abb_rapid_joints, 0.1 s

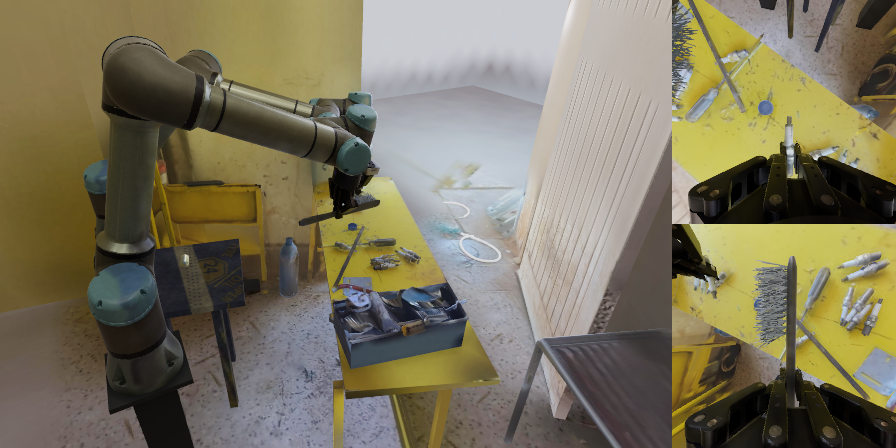R joints 88 -74 98 -111 -75 -182, 562 -124 138, -6 25 -97, 0 -97 -25, 13. L joints 63 -47 63 -106 -98 -42, 721 45 91, -8 -10 -99, -27 96 -8, 11. Camera 66 -1050 728, 40 76 -51, 88 -47 0
T_ROB_R: MoveAbsJ [87.9,-73.6,98.3,-110.7,-75.3,-182.5], vmax, fine, tool0;
T_ROB_R: g_MoveTo 12.9;
T_ROB_L: MoveAbsJ [62.7,-46.9,63.5,-106.0,-97.7,-41.8], vmax, fine, tool0;
T_ROB_L: g_MoveTo 11.2;

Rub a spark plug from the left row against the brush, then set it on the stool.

T_ROB_R: MoveAbsJ [90.9,-74.1,99.1,-111.9,-75.0,-179.4], vmax, fine, tool0;
T_ROB_R: g_MoveTo 0.0;
T_ROB_L: MoveAbsJ [64.2,-49.8,65.2,-106.0,-102.3,-63.8], vmax, fine, tool0;
T_ROB_L: g_MoveTo 0.2;
